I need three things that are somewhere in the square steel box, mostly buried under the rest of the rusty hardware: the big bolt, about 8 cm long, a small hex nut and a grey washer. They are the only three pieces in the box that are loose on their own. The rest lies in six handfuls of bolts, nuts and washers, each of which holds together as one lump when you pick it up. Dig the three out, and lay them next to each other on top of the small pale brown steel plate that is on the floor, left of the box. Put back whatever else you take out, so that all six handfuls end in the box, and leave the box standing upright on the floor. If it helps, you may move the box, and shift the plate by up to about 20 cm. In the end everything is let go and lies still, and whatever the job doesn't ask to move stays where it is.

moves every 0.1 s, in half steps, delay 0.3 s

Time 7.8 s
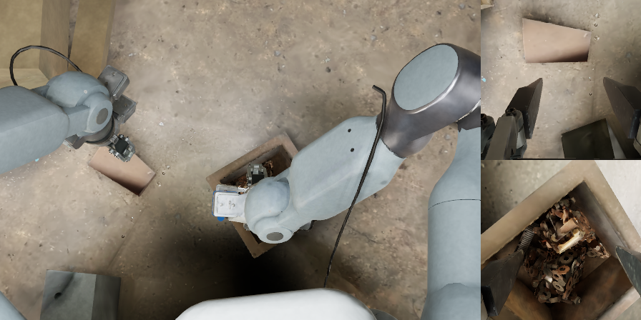C578 R502832306487596527500473596083e566693316 L438811324500600500585500448056e393669282

R508502497513462493500
R506502495511464493500
R504502496513464493500
R506502497513464493500e484498501
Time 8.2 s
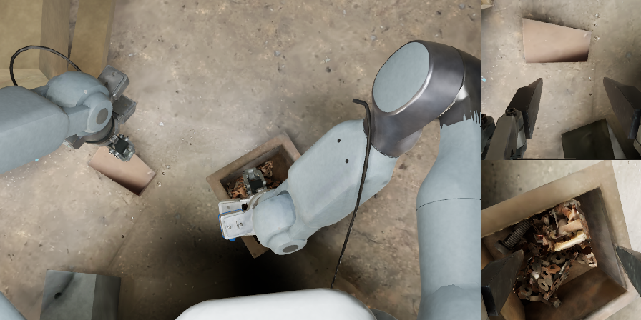C578 R503833305484594531473466590083e559690317 L438811324500600500585500448056e393669282

R504502496506478497500e498500500
R506502497
hold
hold
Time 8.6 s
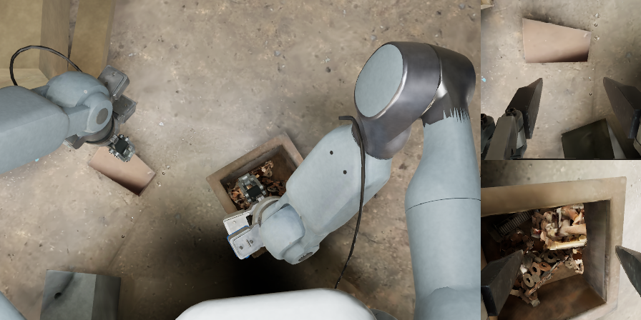C578 R503833304480592534453461579083e554689317 L438811324500600500585500448056e393669282

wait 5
R498506504500500500493
R497510506500500500493
R497514506500500500495
R498516502
